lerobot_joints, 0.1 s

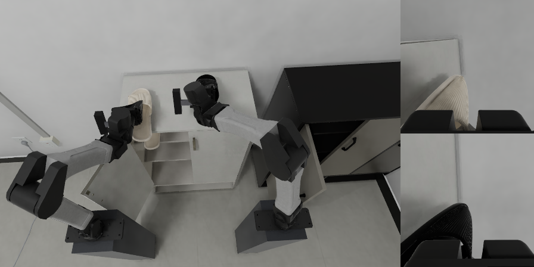R joints 40 110 81 0 38 -72, 475 -113 124, 92 -2 -38, 38 0 92, 2. L joints -27 91 43 30 -29 -94, 438 168 89, 96 6 -26, 26 -6 96, 3. Camera -136 -44 827, 50 -2 -87, -5 -100 -1
{"right_j1.pos": 40.5, "right_j2.pos": 110.5, "right_j3.pos": 81.3, "right_j4.pos": -0.1, "right_j5.pos": 38.0, "right_j6.pos": -71.6, "right_grip.pos": 3, "left_j1.pos": -26.6, "left_j2.pos": 90.9, "left_j3.pos": 43.1, "left_j4.pos": 30.5, "left_j5.pos": -28.6, "left_j6.pos": -94.2, "left_grip.pos": 4}

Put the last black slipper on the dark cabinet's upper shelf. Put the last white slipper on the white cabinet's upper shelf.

{"right_j1.pos": 36.5, "right_j2.pos": 101.4, "right_j3.pos": 76.0, "right_j4.pos": -6.3, "right_j5.pos": 35.5, "right_j6.pos": -70.0, "right_grip.pos": 0, "left_j1.pos": -31.5, "left_j2.pos": 85.5, "left_j3.pos": 36.9, "left_j4.pos": 39.3, "left_j5.pos": -33.0, "left_j6.pos": -95.3, "left_grip.pos": 0}
